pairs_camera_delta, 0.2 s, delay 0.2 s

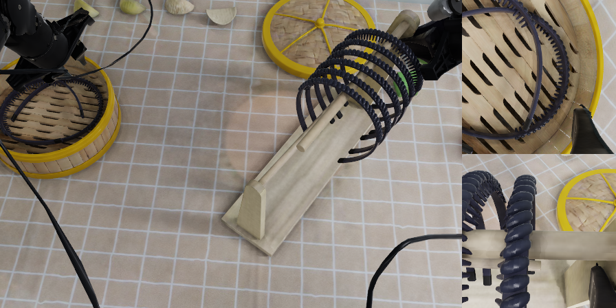R 250 -159 741, -61 -11 78, 61 -69 38, 11. L -244 -136 793, 10 12 99, 72 -70 1, 23. Camera 753, 0 -50 -86

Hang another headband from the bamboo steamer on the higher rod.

R: position x=+0 y=+0 z=+0 rotation rx=+0.1 ry=+0.0 rz=+0.0 grip=-5 | L: position x=-24 y=-3 z=+11 rotation rx=-6.0 ry=-1.6 rz=-5.9 grip=+1
